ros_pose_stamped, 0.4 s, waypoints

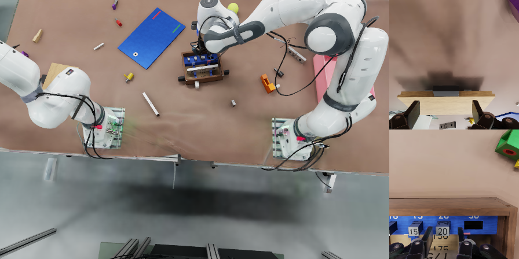R 392 -13 66, -3 1 -100, 19 -98 -1, 35. L 224 920 86, -10 -70 -71, 99 -13 0, 73. Camera -246 9 1035, 22 1 -98, 6 -100 0
right_pose: {position: {x: 0.3915, y: -0.0126, z: 0.0657}, orientation: {x: -0.995, y: -0.095, z: 0.015, w: 0.005}}
right_gripper: {position: 0.0354}
left_pose: {position: {x: 0.2244, y: 0.9200, z: 0.0863}, orientation: {x: 0.694, y: 0.610, z: -0.289, w: 0.251}}
left_gripper: {position: 0.0735}

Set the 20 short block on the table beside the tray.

right_pose: {position: {x: 0.3941, y: -0.0066, z: 0.0529}, orientation: {x: -0.995, y: -0.099, z: 0.014, w: 0.005}}
right_gripper: {position: 0.0348}
left_pose: {position: {x: 0.2242, y: 0.9200, z: 0.0862}, orientation: {x: 0.694, y: 0.609, z: -0.290, w: 0.251}}
left_gripper: {position: 0.0739}
